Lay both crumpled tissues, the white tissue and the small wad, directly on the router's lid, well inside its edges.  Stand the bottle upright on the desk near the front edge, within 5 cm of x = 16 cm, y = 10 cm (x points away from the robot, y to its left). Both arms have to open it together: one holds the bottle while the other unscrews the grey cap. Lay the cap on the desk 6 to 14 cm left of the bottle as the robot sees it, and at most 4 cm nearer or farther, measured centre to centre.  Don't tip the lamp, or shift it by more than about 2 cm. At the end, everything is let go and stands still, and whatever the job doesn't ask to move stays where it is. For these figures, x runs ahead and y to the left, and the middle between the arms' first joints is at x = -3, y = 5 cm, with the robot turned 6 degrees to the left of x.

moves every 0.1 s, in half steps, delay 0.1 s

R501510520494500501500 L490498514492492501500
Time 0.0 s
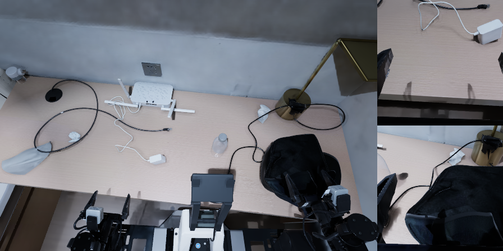C564 R592658291489525596599500512107 L437691280508525596600499492107

R501518540490500502500 L478500528484482501500
R499538581478502502500 L453506560468466501500
R500556608470504503500 L433514584456454501500
R497570628466508502483 L416528603451454498495
R494572633466510502483 L400536618450452494495
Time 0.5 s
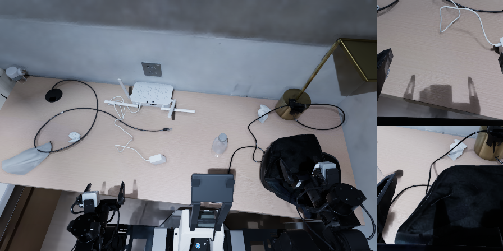C564 R592666307491538592600502509104 L431688290492536593600500508106

R486570634470508503469 L371546627454448493489
R488570634472510501478 L356554635456448491492
R488572634476512500466 L345564639460452488488
R486572634478512500477 L335572643463454486492
R485574632480512499474 L329582644465456485490
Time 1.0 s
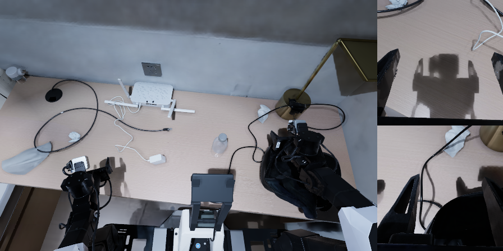C564 R590684341500560580600503498049 L412690312471554579594501533088

R485574632482514499485 L327588642469458485494
R487578628484514499492 L328596638473460486500
R487582628484514499500 L333602631475462486500
R487586620486514500500 L347610618478464487500
R488586613488514500500 L363614604478466487500
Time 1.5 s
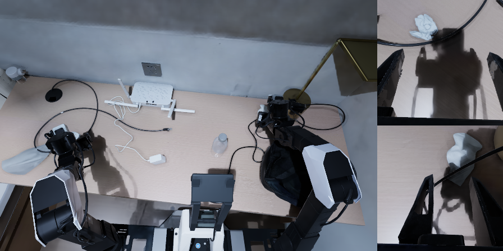C564 R587700368509570571599501487035 L387697336460563567586499552083

R493572580490512500500 L400606571480474487500
R497556555492510499500 L437592539484482490500
R498524527496506499500 L473562509489490494500
R500502514 L491532497493496497500
R501492504 L497512496
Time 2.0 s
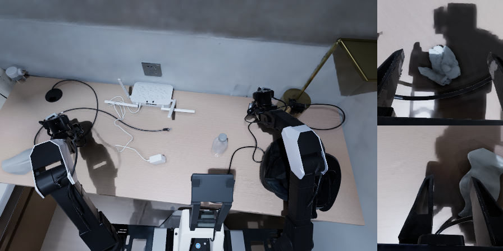C564 R586715382515575564598499479035 L371713349455571555577499564083

R502494502 L499506496
R502494502 L499506496
R502494502 L499506494
R502494502 L499504496
R500496500 L500504498
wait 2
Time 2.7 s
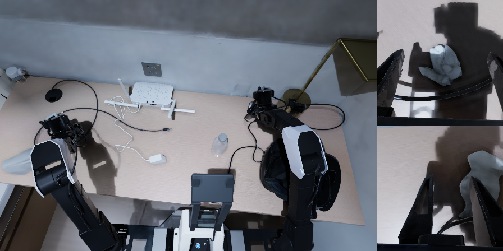C564 R586714383515575565598499479035 L371713349455571554576500564083

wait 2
R506502499496494490494 L500508498490500491494
R512502498493488481494 L500518498481498483494
R522504496484478464488 L496540501478498479500
R528508497478470451488 L496562501479498481500
R532516497472466444488 L498564498484498488500
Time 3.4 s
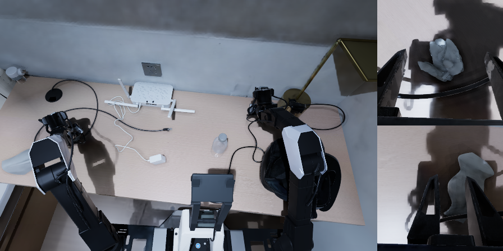C564 R589713382522576561597480491023 L371717349462581545576499565077

R532520499470466440489 L500554498491500493500
R522536498474474452490 L500530500498500498494
R512550500478480465492 L498510502502500500494
R502552500485488482495 L500504500500500500488
R500544500495496495500 L502504498500500500488
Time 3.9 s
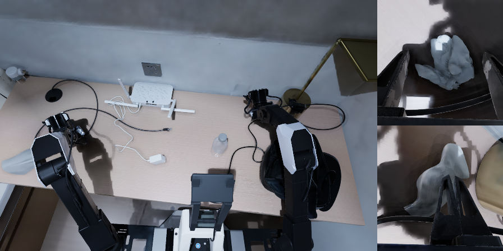C564 R595720381540575552580444520002 L370725348464584541575500566071

R498524500 L502502500500500500488
R499514496 L502502500500500498488
R480510499498498502500 L502502500498500498488
R458510505501498504500 L500502498498500500488
R437512508506496513500 L500480500500500500488
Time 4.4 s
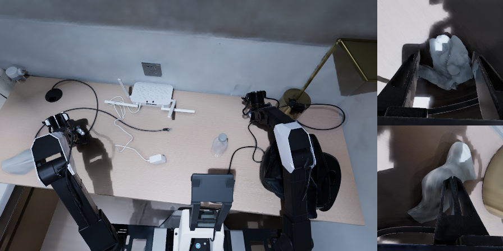C564 R593722382540574554580443519000 L370725348464584540575500566047

R427514512511494520500 L500458500500500500488
R429514512512494524500 L500440500500502500488
R430514507510494527500 L497424509505502503488
R432514507508494525500 L497444507507500503488
R438514504506492523500 L497468507505500503488
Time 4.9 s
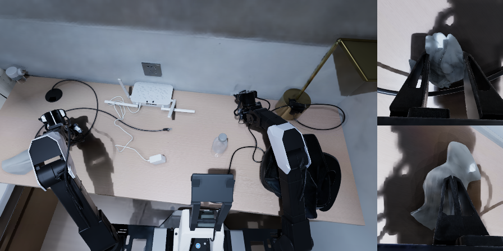C564 R579722386526573564588456515000 L371718348465585539575500566029

R465506500502494514500 L498486502502500502494
R495498495 L498492502502500500494
R507478495497500509500 L498492502502500500494
R506462497498502514500 L498492502502500502504
R509460505501506528540 L498494502
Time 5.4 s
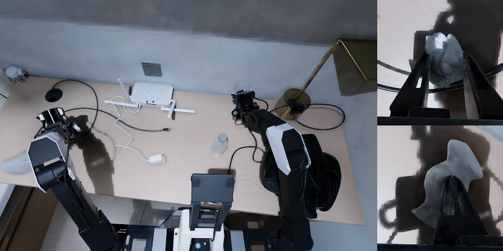C564 R573720386516574565592466517000 L371716348465585540575500566029

R508464509500510538540 L498494502
R514486510500512536540 L498496502
R514500510499512533540
R509508507498508525540
R507508505499506516534
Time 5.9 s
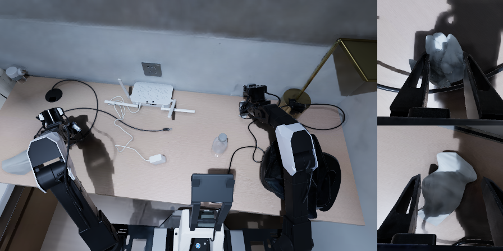C564 R574715387499577564599494508067 L370715348465585540575500566029

R503506504499504508517
R500506502499500504506
R500506500
R502506500
R502504500
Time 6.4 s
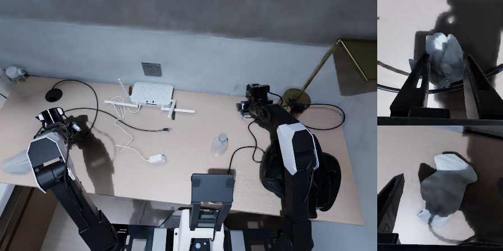C564 R575715388497577564600500506092 L370715348465584540575500566029

R500504500
hold
hold
hold
hold
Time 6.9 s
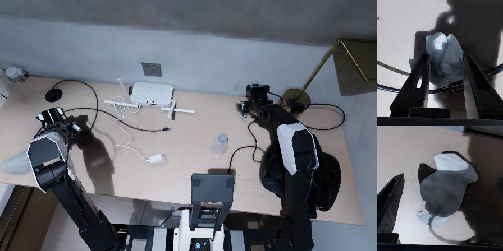C564 R575716388496577564600500506092 L370715348465584540575500566029

hold
R500514502500506500500 L518496509500506500500
R499528504500512500500 L533492517502512500500
R498544502500510498500 L567486536504524499500
R495556497 L595480549506534499500
R497546494 L618478562506540499500
R499534496 L626476564508540499500
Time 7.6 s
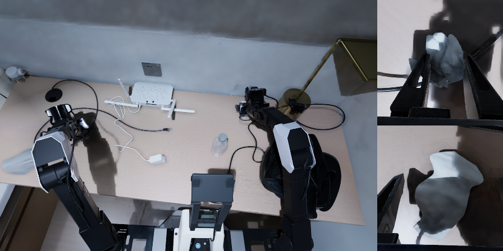C564 R575723389499577564600500501092 L382712354471583547584499554029

R500516498500500498494 L633478567508540499500
R500506500500500500494 L632480565508540499500
R500504498500500500488 L634482565510540500500
R500504498500500498488 L634486563508540501500
R499504496498500498488 L636490561508540499500
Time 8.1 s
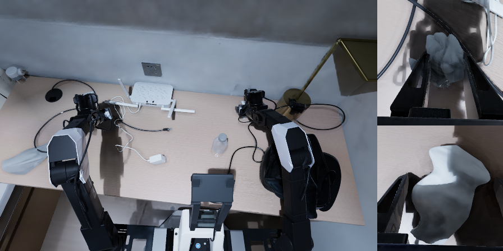C564 R575726389499576565600500501081 L410706370487579560597496526029

R499504496498500500488 L636492561510540498500
R500504498498500500488 L635496557510540500500
R500502498500500498488 L635498559510538500500
R500502498500500498488 L635500559510538500500
R500502498500502500488 L637504558510540500500
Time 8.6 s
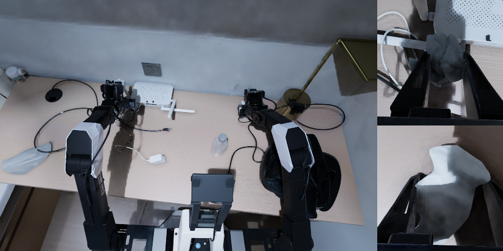C564 R575726389499576565600500501059 L439701384506572570600497495029

R502480500500502500488 L628514554510540500500
R502458500498500500488 L620522551510538500500
R502438500500500500488 L591530538506528501500
R499422508506500501488 L567532527504520501500
R498442511506500501494 L536528512500512502500
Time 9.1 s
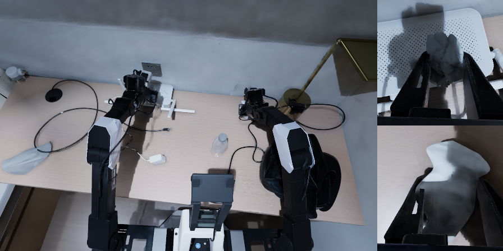C564 R575721387500579561600499501049 L463700397526563573594500467029

R497468509506500501494 L517520503
R499488504504500501494 L506512497
R500494502502500502504 L504504497
R499492504 L504502497
R499490504 L504502499
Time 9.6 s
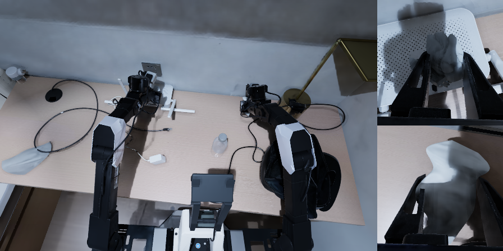C564 R575716388500578563600499501049 L466703398528564572593500464029

R498492502 L504504497
R500494502 L502502500
R500496502
hold
hold
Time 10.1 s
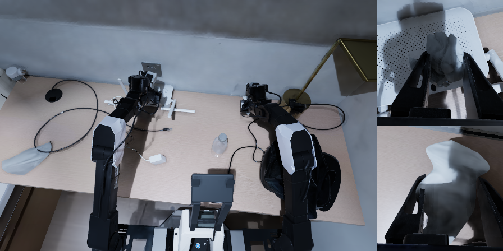C564 R575715388500577564600500501049 L467703398528564572593500464029

hold
R482494491500498498500 L502502502
R465486482498496498500 L507502505
R427470465497492496500 L511506508
R401460454497488496500 L514512510
R378452447496484499500 L518518513
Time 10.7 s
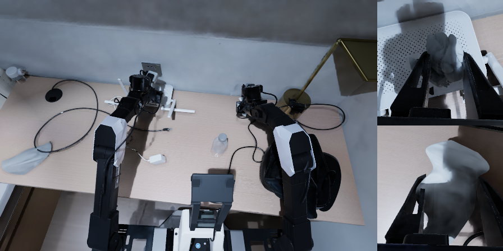C564 R567713384499578562600498503048 L468703399528563572593500463029

R374448448496484499500 L519524515
R370454449498482498500 L521528517
R368462447498482498500 L521532515
R367480441500482498500 L513532508
R367490441502482500500 L507532503
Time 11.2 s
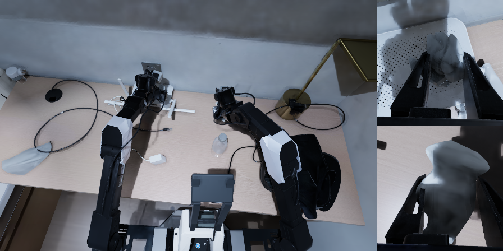C564 R537702371492580560599497516048 L472707402529563572593501463028

R370514436502482502500 L500524502
R374534438504482501500 L498518500
R386564436504480499500 L498512500
R394584436504478501500 L498510500
R420596446504480501500 L498502502500498500524
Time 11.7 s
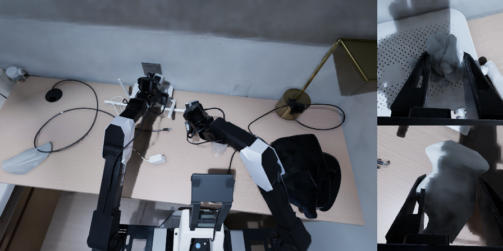C564 R508707357481577561595500530048 L473712402529564571593500462028

R442596457506482501500 L498502502500498500524
R473574474502490500500 L498502500500498500516
R494556487
R501528496500498498525 L498492500
R502508500502500500525 L498482502
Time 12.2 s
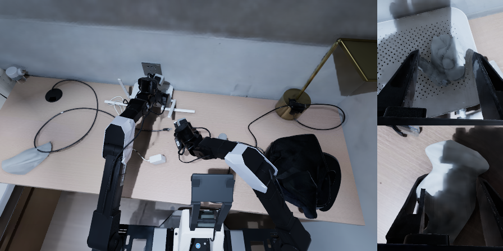C564 R498724350474575561592500539052 L473712402528564571593500463051

R502504500500500500516 L500468502
L500458500
R500478502 L504458487502496498500
R502458502 L508464474499492496500
R512414498509496494500 L518466450497492496506
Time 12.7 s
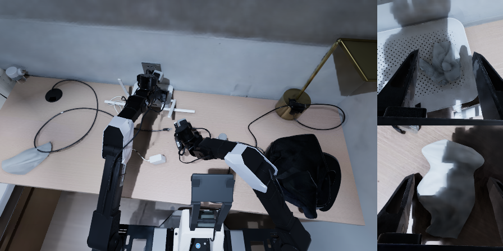C564 R498723350474576560592499540072 L473706401527564572594500465051

R521380494518494489500 L525460441499492496506
R534360482522492488506 L531462430499492494514
R545358476521492490506 L532462426499492494511
R568374469519492493510 L534474421499494496517
R584388466519492495507 L532482422499494496511
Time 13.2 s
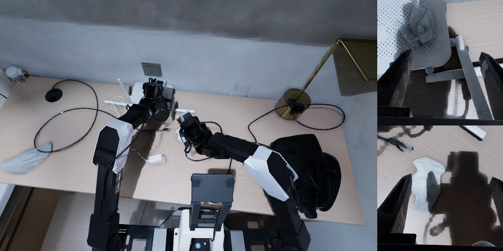C564 R506695347477568569589486544078 L478704386522567571596496473069

R604424456519494503511 L530494422499496496516
R617452450520496513507 L526500423499496496511
R615502434517496519508 L526508425499498496512
R605536424516496522505 L528514426502498498507
R584568417516496524500 L533518430
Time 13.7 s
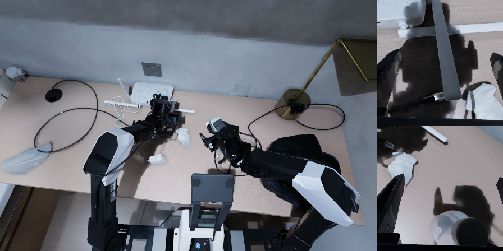C564 R528681337468553578588487545092 L484706369520568570597493478091

R571586415514498524500 L539522431502502502500
R552590424512500522500 L547520442505504503500
R540590437509500519500 L552520447507506503500
R524570460506500513500 L552518459507506503500
R514556477503500506500 L547522466505506503500
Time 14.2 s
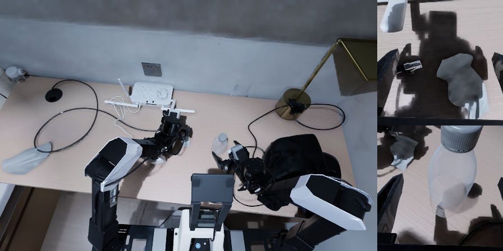C564 R539695324458536583589498545094 L493711356519565573597496478093

R507530491 L535520480505506503500
R504514497 L524520486503504504500
R502504498 L511512492
L505506495
hold
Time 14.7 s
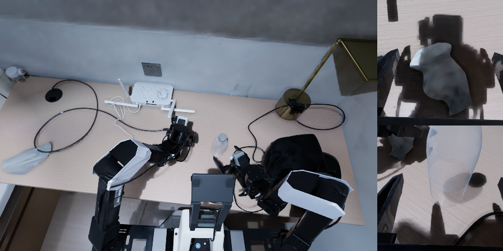C564 R540700322458534584589499545094 L499714352520564574597499475093

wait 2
R495512509 L493516495
R489524520 L488530490
R482544537 L488548490
R476554549 L493556495
R477548546 L496550499
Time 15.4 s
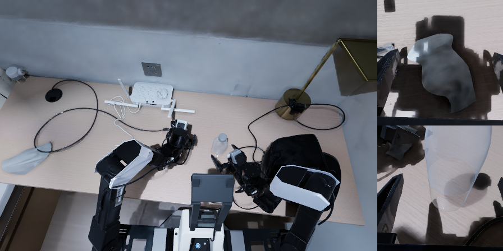C564 R538705326457535584589500546094 L499719351521563575597499475093

R482538537 L496542499
R491516522502500502492 L498522500
R498504511502500502492 L496510501
R498500502502500500484 L498504500500500500492
R498500502500500500484 L496504501500500502492
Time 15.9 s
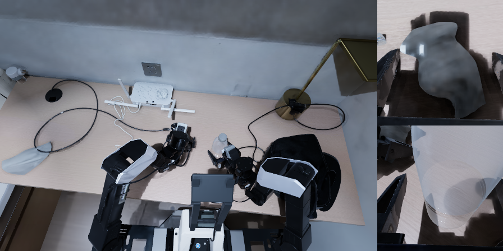C564 R535711332457534584589500545085 L498725351520563575597499475092

R498500502500500500484 L498504500498500502484
R500500502500500500484 L498504500498500500484
R498500500500500500484 L498504500498500500484
R498500500500500500484 L498502500500500500484
R500500500500500500484 L500502498500500500484
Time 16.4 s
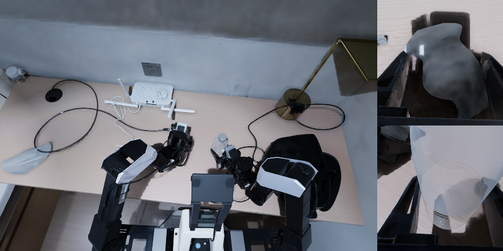C564 R535711332457534584589500545057 L498725351520563575597500475066

R500500500500500500492 L500502498500500500484
R500486500500500500492 L502480498498500500484
R500470500500500500492 L502458498498502500484
R500458500 L500438500502500500492
R498446502 L501420508506498497492
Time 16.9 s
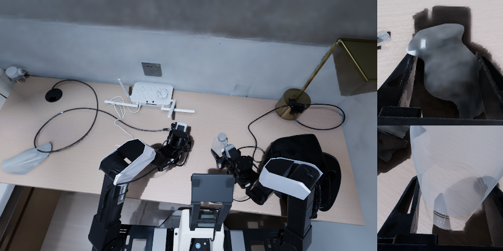C564 R535710331458537583589499546057 L497723350519566573597501474056

R499456504507502505490 L503438508505498495492
R499470504505502505490 L503462508505500495490
R498486502 L501482504
R498488502 L500490502
R499484504 L500492502
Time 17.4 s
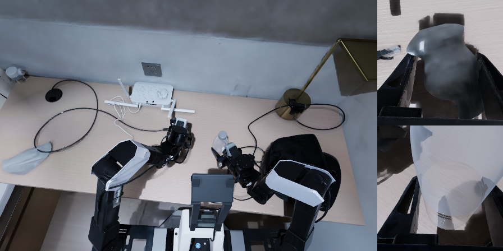C564 R535706331458537583589499546057 L498715351520565574597500474056

R501484504 L500492502
R500488502 L500492502
R500492502 L500494502
L500496500
hold
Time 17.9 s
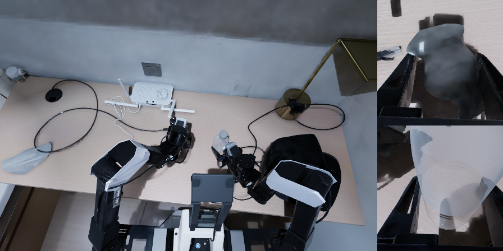C564 R535704332458535584589500545057 L498715351520564574597500474056

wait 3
R493498495502496498490 L479500508498496500490
R488494488502490498490 L458500517496494501490
R476490478501482496490 L414500530492488501490
R469488471501476494490 L375502541490482502490
R457486459501468492490 L354492559492476501490
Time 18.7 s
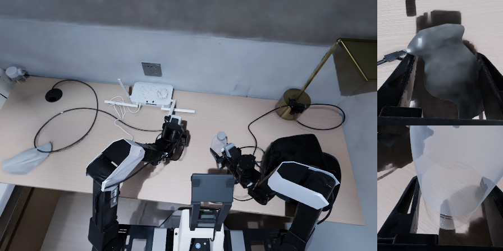C564 R532703329452536580586498552057 L489715353518567572597498477055

R449484452501462492490 L352480573496474501490
R442488443500456490490 L370466598502470502490
R437490439500452488490 L385458616507466503490
R435496436498450488490 L410464630509466503490
R435498436498450488490 L425478634504466501490
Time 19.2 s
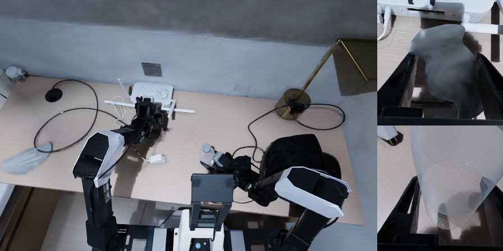C564 R519702316431542559562491578057 L462707374503566575600498498055

R437506435496452488490 L439502636505464503490
R436512433496452488490 L446522637507464505490
R444518440494456489490 L461556608505468505490
R448526444494460487490 L470578586501470506490
R458526454494468489490 L483588545497484505490
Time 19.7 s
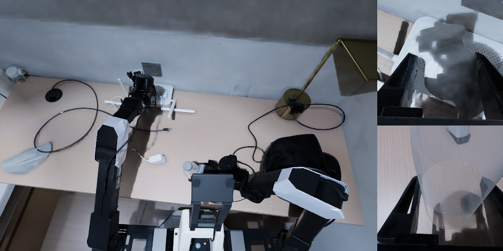C564 R505704301418551527526490596057 L450701403480558579596497527055

R463522460495472493490 L495590517494494503490
R473518472497478494490 L496562501492498501525
R480514479497484496490 L496524499496498501525
R488508488498492498490 L494502501500498500518
R494506491 L494500501
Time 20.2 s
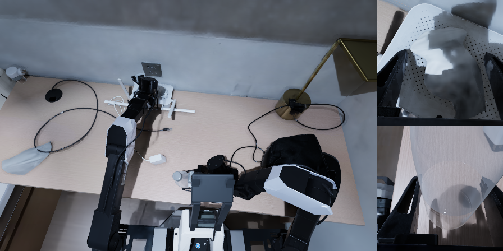C564 R499708294418556511508492599057 L449714407476560576595500531077

R497504494 L494478501
R499504496 L494454501
R499504496 L513430469490514502500
R499504496 L530422438480528503500
R499504496 L543416402474534502500
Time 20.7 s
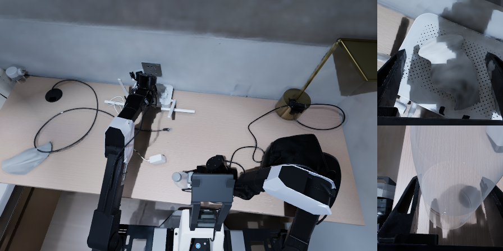C564 R499708294418556510507492599057 L450706401480567572597504523079

L552398386476534500500
L556402371476534500492
L556408371478534500492
L555420365480534499485
L554426363482534499490
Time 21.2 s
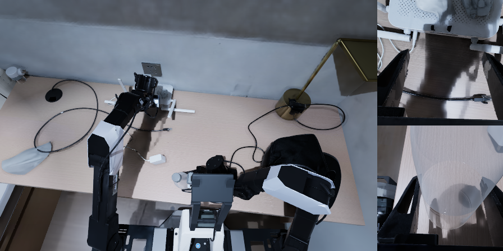C564 R499708293418556510507493599057 L461691376496580559600507497070

L556432359482536499486
L554434359482536499491
L553440357483536497488
L553446357483538497492
L553448355485540496495
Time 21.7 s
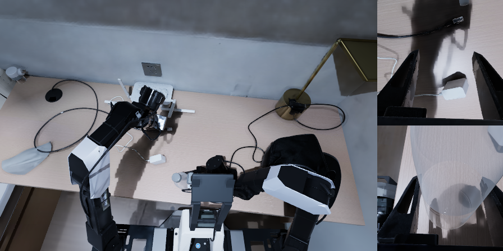C564 R499708293418556510507493599057 L473680344510590543595504469049

L555452355485540494500
L554458351483544495500
L552464351483546495500
L553478355481548497500
L554492359482550499500
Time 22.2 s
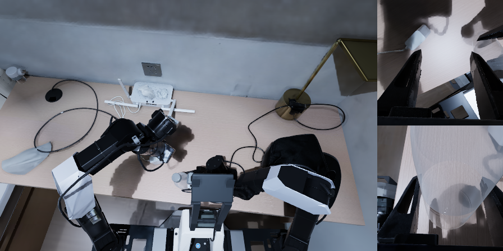C564 R499708293418556510507493599057 L485671311524594523579495439047

L545508393484542503500
L534522423487534504500
L518518463493518505500
L508510485496508503500
L504504497
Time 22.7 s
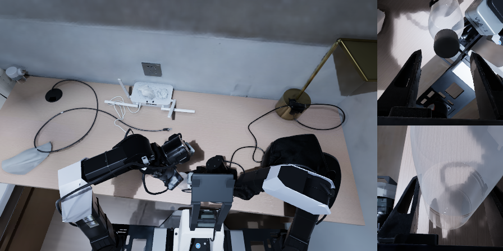C564 R499708293418556510507493599057 L492673292526596507562489422047

hold
hold
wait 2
L500510498
L497518496
L499532496
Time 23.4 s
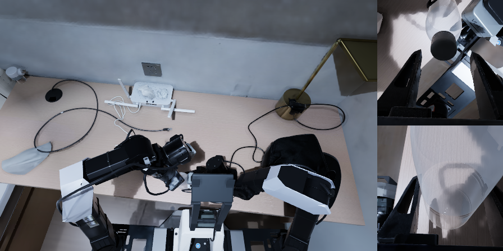C564 R499708293418556510507493599057 L493675291526596506561489422047

L500538500
L500536500
L500528502
L500512502500500500495
L500504502500500500495
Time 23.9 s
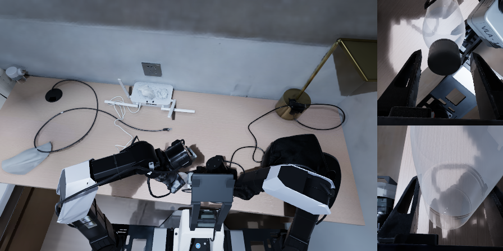C564 R499708293418556510507493599057 L494682291526596506561489421046

L500500502500500500460
L500500502500498500460
L500500500500498500470
L500500500500500500470
L500498500489456498470
L500500500477410494490
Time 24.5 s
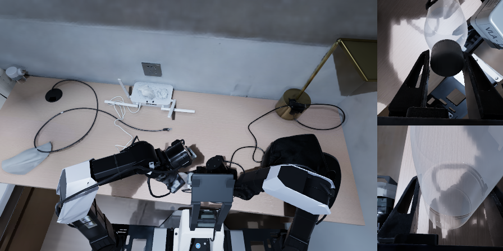C564 R498708293418556509506492600057 L493683291526596506570486430031

L500500500473396494490
L500500500473396494490
L498498500473398494490
L498496500475398494490
L498494500475396494490
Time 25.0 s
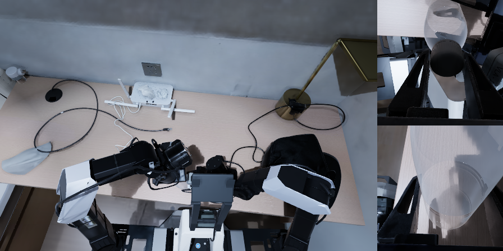C564 R498708293418556510507492599057 L494682291526596506595473513031

L498492498473396494490
L496492501473398494490
L496494501473398494490
L498498498473396494490
L498498498473396494490
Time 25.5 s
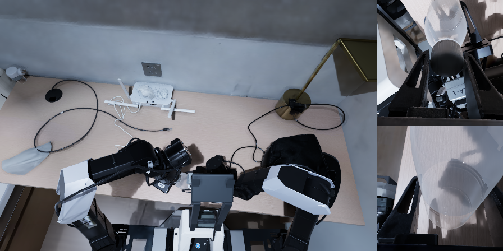C564 R499708293418556510507492599057 L494681291527596506539484591031

L494486499486442498490
L489474498496488501490
L489466498
L489466496
L495478497
